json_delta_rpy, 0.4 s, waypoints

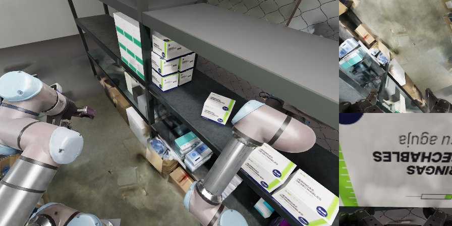R 632 -775 140, 21 -42 -88, 89 45 -1, 88. L 371 333 424, 49 -1 -87, -1 100 -2, 87. Camera -96 -9 931, 70 -5 -72, -3 -100 3

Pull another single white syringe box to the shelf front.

{"right": {"position": {"x": -13.9, "y": 35.4, "z": 0.0}, "rotation": {"roll": 0.4, "pitch": -0.3, "yaw": 0.5}}}
